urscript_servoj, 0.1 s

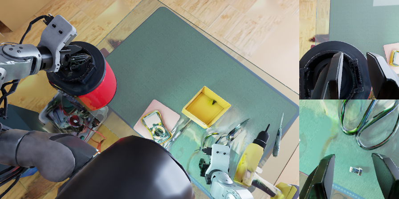R joints -37 -53 40 -18 78 60 -25, 228 -132 54, 32 19 -93, 53 -85 2, 45. L joints 62 65 107 -26 -103 75 -9, 163 326 300, 69 0 -72, 0 -100 0, 29. Camera 100 25 765, 20 19 -96, 70 -71 0
servoj([-0.6498, -0.9272, 0.7065, -0.3099, 1.3551, 1.0430, -0.4422]) # right
rq_move(115) # right
servoj([1.0817, 1.1387, 1.8681, -0.4507, -1.7923, 1.3093, -0.1510]) # left
rq_move(164) # left

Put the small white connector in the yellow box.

servoj([-0.5140, -0.9695, 0.6375, -0.3833, 1.4619, 0.9967, -0.5713]) # right
rq_move(118) # right
rq_move(162) # left
